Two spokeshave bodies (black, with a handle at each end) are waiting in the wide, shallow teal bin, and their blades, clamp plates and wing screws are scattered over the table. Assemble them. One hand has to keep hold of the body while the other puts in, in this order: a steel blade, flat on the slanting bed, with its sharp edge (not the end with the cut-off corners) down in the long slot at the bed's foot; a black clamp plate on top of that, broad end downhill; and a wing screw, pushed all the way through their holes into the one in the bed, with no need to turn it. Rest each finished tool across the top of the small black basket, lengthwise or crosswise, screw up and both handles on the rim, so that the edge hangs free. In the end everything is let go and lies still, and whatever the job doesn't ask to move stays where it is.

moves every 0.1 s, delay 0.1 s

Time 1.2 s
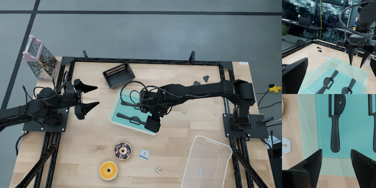C566 R511738322485598491532513594034 L455706341597498522522480405080

R495525499503499480500
R500515500502500490500
R500505500500500497500
hold
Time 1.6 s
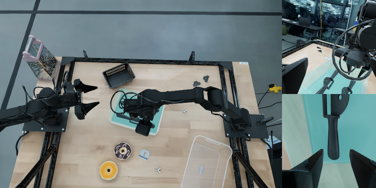C566 R510745322503600494533505594034 L455706341597498522522480405080

hold
hold
hold
R498503499500499502500
R496506498499499503500
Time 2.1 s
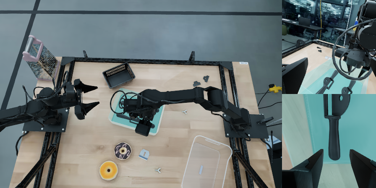C566 R510745322502600493533506594034 L455706341597498522522480405080

R496508498498499503500
R496508498498498503500
R498514499
R499521499
